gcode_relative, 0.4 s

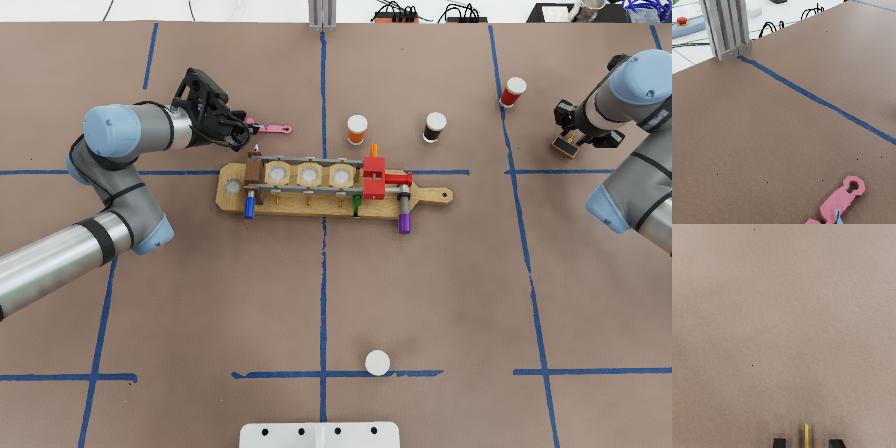R 665 -536 25, 26 -21 -94, -63 -77 0, 32. L 695 154 32, 50 -53 -68, -73 -68 0, 36. Camera 173 -11 813, 35 -2 -94, -2 -100 2

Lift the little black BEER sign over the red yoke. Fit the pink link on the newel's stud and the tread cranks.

T1 G91 G1 X-0.1 Y0.0 Z-0.1 A0.0 B0.0 C0.0 S31.8
T2 G91 G1 X-0.4 Y0.4 Z-0.2 A0.0 B0.0 C0.0 S36.4
